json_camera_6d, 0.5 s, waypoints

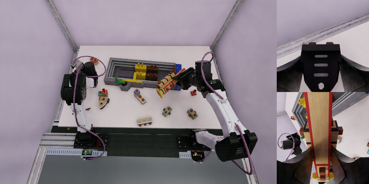R 211 -68 845, -32 -26 91, 50 77 40, 31. L -442 -128 1069, -87 -29 39, 45 -79 42, 63. Camera 935, -2 -48 -88
{"right": {"position": [0.211, -0.068, 0.845], "rotation": [0.806, -0.580, 0.118, 0.496, 0.771, 0.400], "gripper": 0.031}, "left": {"position": [-0.442, -0.128, 1.069], "rotation": [-0.181, -0.542, -0.821, 0.450, -0.788, 0.421], "gripper": 0.063}}

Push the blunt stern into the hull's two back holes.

{"right": {"position": [0.210, -0.063, 0.839], "rotation": [0.788, -0.601, 0.135, 0.511, 0.761, 0.400], "gripper": 0.000}, "left": {"position": [-0.426, -0.129, 1.053], "rotation": [-0.134, -0.552, -0.823, 0.505, -0.753, 0.422], "gripper": 0.022}}
